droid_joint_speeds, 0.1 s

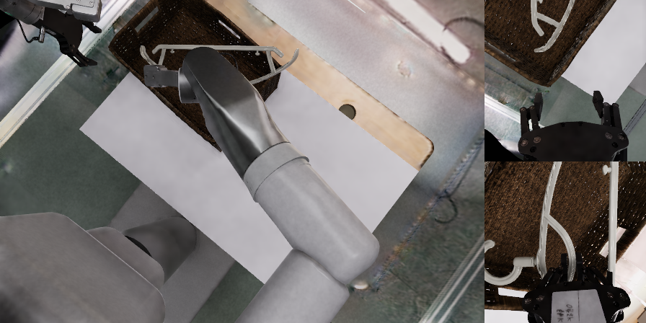R joints 87 1 -111 -76 18 31 37, 466 131 141, 32 30 -90, 71 55 44, 11. L joints -105 94 115 -111 -34 42 -58, 335 358 206, 18 -31 -93, -83 -55 2, 69. Camera 277 -103 900, 8 6 -99, 61 -79 0

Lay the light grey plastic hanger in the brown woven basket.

[-0.41, -0.06, 0.05, 0.19, -0.36, 0.05, -0.05, 1.00, 0.00, 0.00, 0.00, 0.00, 0.00, 0.00, 0.00, 0.00]
